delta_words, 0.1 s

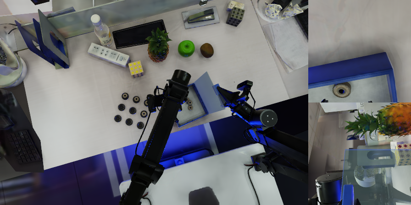R 253 707 146, -76 -5 64, -11 99 -5, 8. L 85 820 112, 3 100 0, -13 0 99, 31. Camera 882, 1 99 13, 100 -1 0

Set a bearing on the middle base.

R left 1 down 2 near 1 tipnear 1 close 8 L right 6 near 3 cw 2 tipleft 2 open 1
